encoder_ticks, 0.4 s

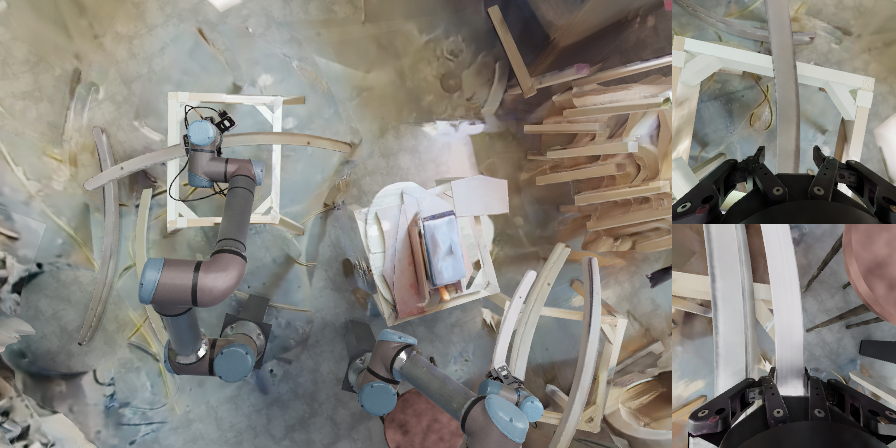R joints -7 -57 126 -158 -91 -105, 76 -710 413, 0 0 -100, -16 99 0, 44. L joints 101 -47 90 -134 -89 77, 635 487 457, -1 1 -100, 91 42 0, 77. Camera 587 156 2285, -7 -7 -100, 26 -96 5
1970,1397,3480,246,1014,851,44,3194,1518,3077,529,1040,2920,77

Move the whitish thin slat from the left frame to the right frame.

1971,1413,3482,228,1014,857,59,3199,1567,3082,471,1030,2925,78
